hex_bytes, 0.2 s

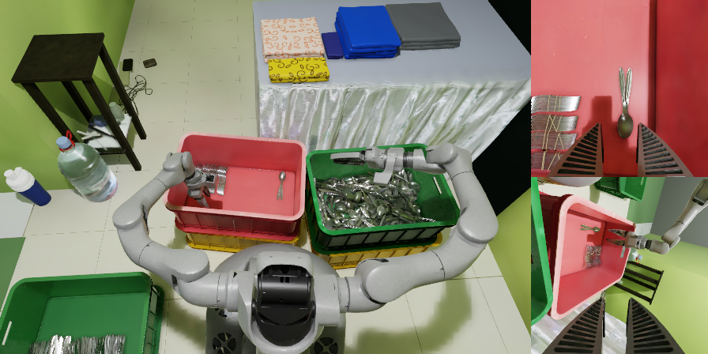R 272 999 721, -88 38 30, -45 -87 -20, 32. L -265 1345 728, 16 99 2, -6 3 -100, 49. Camera 1481, 0 84 54, 100 -1 0

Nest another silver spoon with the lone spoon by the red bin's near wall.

800800800800800800B847EB8199137EC7E77F895D
